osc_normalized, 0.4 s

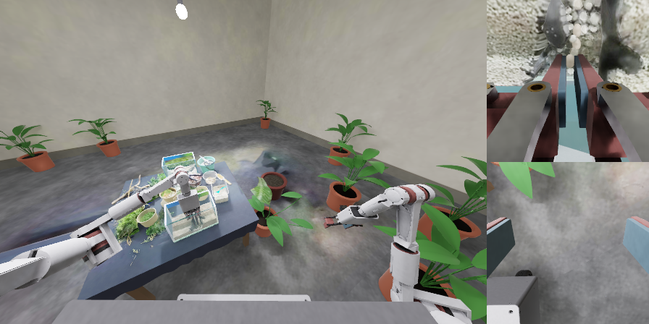R 462 -408 137, 31 1 -95, -2 -100 -2, 78. L 534 256 49, -12 -6 -99, 46 -89 0, 6. Base. Camera 106 1 716, 84 0 -55, 0 -100 0

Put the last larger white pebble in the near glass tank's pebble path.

[0.000, 0.000, 0.000, 0.000, 0.000, 0.000, -1.00, 0.000, -0.001, -0.019, -0.003, -0.002, 0.001, 0.90, 0.000, 0.000, 0.000]
